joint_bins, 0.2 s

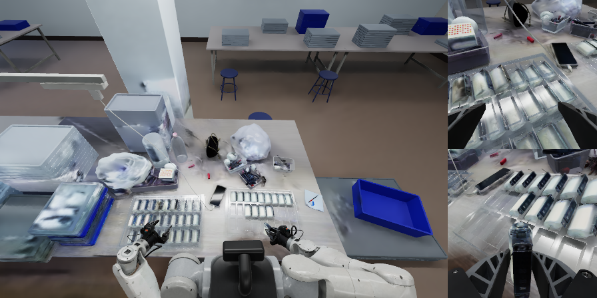R joints -51 11 -10 -130 69 -14 -2, 259 -208 91, 59 54 -60, 50 -83 -25, 22. L joints 121 -80 -151 -123 1 31 -81, 259 394 174, 76 -32 -56, -37 -93 2, 80. Camera -46 59 1202, 64 0 -76, 1 -100 0

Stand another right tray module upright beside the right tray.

119 132 112 143 103 79 138 19 128 128 128 128 128 128 128 255
